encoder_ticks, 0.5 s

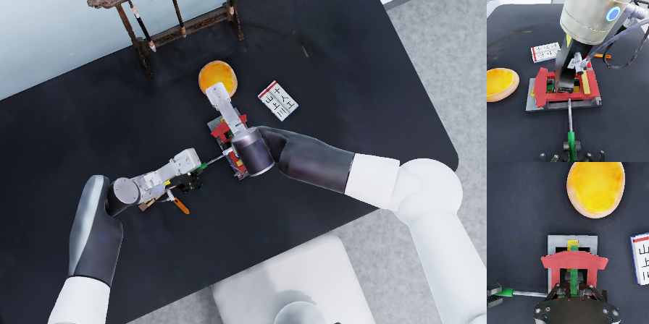R joints 69 7 -86 -58 126 38 -60, 534 11 37, 32 4 -95, 16 -99 1, 11. L joints -72 40 102 -63 -47 3 -47, 491 129 41, 10 -65 -75, -99 -14 -1, 10. Camera 332 64 1274, 11 -4 -99, -34 -94 0
2829,2127,1066,1392,3483,2476,1369,11,1231,2499,3207,1327,1510,2088,1512,10

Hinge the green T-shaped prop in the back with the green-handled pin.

2831,2128,1068,1387,3484,2476,1374,0,1229,2511,3206,1325,1510,2072,1505,0
